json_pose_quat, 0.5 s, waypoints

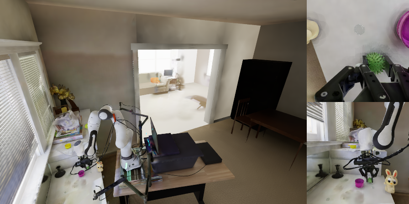R 405 -11 -193, -11 -7 -99, 99 10 -12, 33. Camera -70 1235 1011, -16 -91 -37, -98 18 0
{"arm": {"position": [0.405, -0.011, -0.193], "rotation": [0.020, -0.669, -0.740, 0.063], "gripper": 0.033}}

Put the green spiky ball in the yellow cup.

{"arm": {"position": [0.421, -0.030, 0.001], "rotation": [-0.043, -0.603, -0.793, 0.077]}}
